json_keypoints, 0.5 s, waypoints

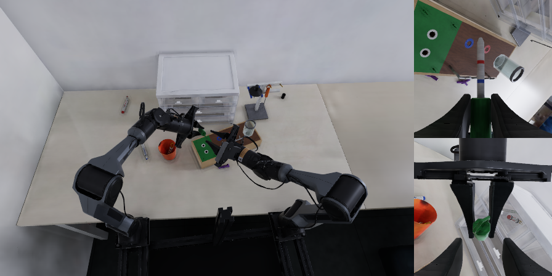R 273 -16 239, 65 73 -19, 66 -44 61, 35. L 320 30 219, 24 -64 -73, 66 -44 61, 18. Camera -159 30 990, 50 -3 -87, -5 -100 1
{"right": {"points": [194.4, -103.6, 262.3, 254.5, -3.8, 222.4, 291.3, -28.0, 256.1]}, "left": {"points": [291.3, 107.1, 305.8, 332.5, 21.6, 230.0, 307.6, 38.2, 207.1]}}

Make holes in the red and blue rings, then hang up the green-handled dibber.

{"right": {"points": [215.3, -79.4, 255.0, 274.5, 22.0, 217.6, 311.4, -2.4, 251.6]}, "left": {"points": [291.4, 107.1, 305.7, 330.9, 22.9, 228.2, 309.9, 36.8, 208.9]}}
